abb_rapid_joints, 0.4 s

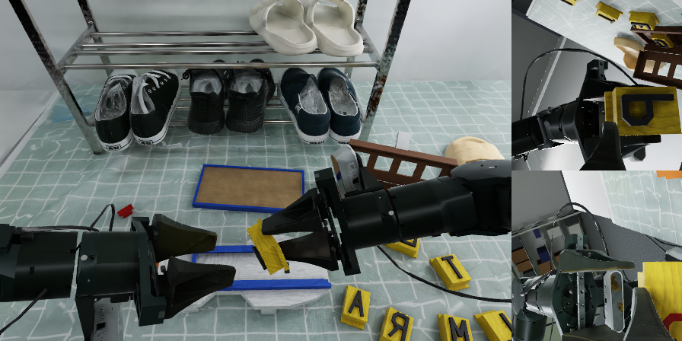R joints 28 84 -42 91 58 -19, 202 8 203, -2 94 -35, -27 -34 -90, 35. L joints -5 55 -26 -79 62 -97, 168 81 214, 24 -89 -38, 85 38 -36, 58. Camera 2 35 527, 69 0 -72, -1 -100 0
T_ROB_R: MoveAbsJ [28.0,83.7,-41.6,90.8,57.9,-18.7], vmax, fine, tool0;
T_ROB_R: g_MoveTo 35.5;
T_ROB_L: MoveAbsJ [-4.8,54.8,-25.7,-78.7,62.0,-96.8], vmax, fine, tool0;
T_ROB_L: g_MoveTo 58.0;

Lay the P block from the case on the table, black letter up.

T_ROB_R: MoveAbsJ [29.1,85.5,-41.2,92.6,59.5,-20.4], vmax, fine, tool0;
T_ROB_R: g_MoveTo 0.0;
T_ROB_L: MoveAbsJ [-4.2,54.8,-25.1,-79.2,63.7,-98.1], vmax, fine, tool0;
T_ROB_L: g_MoveTo 57.8;
